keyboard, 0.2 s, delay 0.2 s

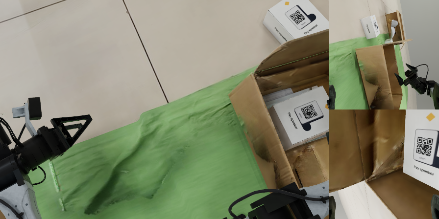R 387 1026 297, -31 57 76, 19 82 -54, 97. L -179 956 266, 78 23 58, 33 -94 -7, 98. Camera 1262, 0 95 30, 100 0 0

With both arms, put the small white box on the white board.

-
